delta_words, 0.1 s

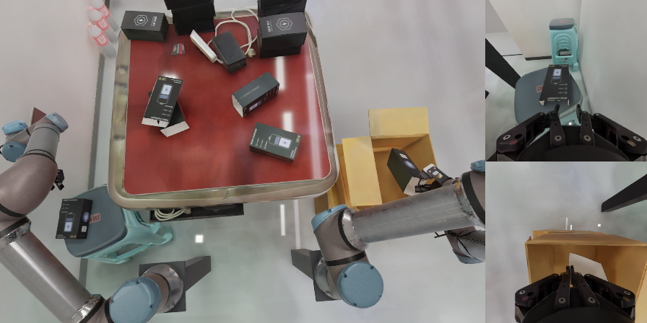R 682 1087 192, -1 97 23, -100 0 -4, 3. L -888 1122 213, 6 80 -60, -100 7 -1, 40. Camera 1008, -4 96 28, 100 4 0

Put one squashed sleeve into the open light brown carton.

R down 4 tipaway 0 close 3 L right 0 open 1
